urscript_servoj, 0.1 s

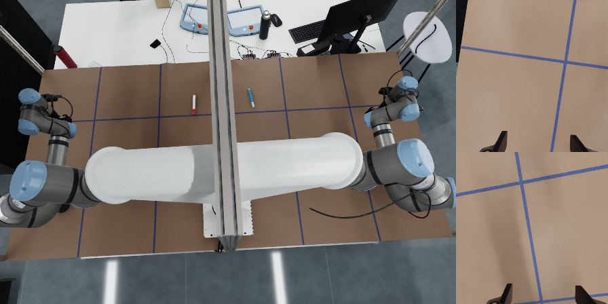R joints 91 -98 99 -102 137 2, 397 -826 196, -13 6 -99, -20 -98 -3, 87. L joints -91 -87 -96 -87 -131 -7, 464 856 221, -1 8 -100, 10 -99 -8, 88. Camera -250 -5 1615, 35 -1 -94, -6 -100 -1
servoj([1.5885, -1.7126, 1.7362, -1.7888, 2.3896, 0.0263]) # right
rq_move(1) # right
servoj([-1.5889, -1.5121, -1.6701, -1.5198, -2.2865, -0.1286]) # left
rq_move(0) # left

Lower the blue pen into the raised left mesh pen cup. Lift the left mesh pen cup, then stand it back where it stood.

servoj([1.5116, -1.6976, 1.7574, -1.7277, 2.3961, 0.1303]) # right
rq_move(116) # right
servoj([-1.5953, -1.4805, -1.6866, -1.4662, -2.2943, -0.0678]) # left
rq_move(116) # left
